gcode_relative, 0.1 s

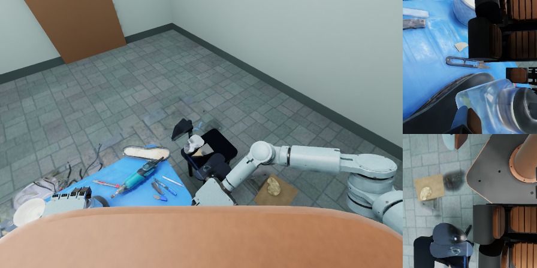R 219 -78 149, 26 -52 -82, 8 -83 55, 109, tips -76 -54 120, -108 -177 112, -83 -189 108, -14 -81 61, 6 -92 53. L 251 453 98, -5 21 -98, 85 53 7, 50, tips -71 75 107, -82 139 115, -56 144 113, -12 82 61, 8 91 52. Base. Camera 60 1 814, 61 0 -79, 0 -100 0

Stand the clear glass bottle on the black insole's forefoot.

T1 G91 G1 X0.0 Y0.0 Z0.0 A0.0 B0.0 C0.0 S109.6
T2 G91 G1 X0.0 Y0.0 Z0.0 A0.0 B0.0 C0.0 S30.0
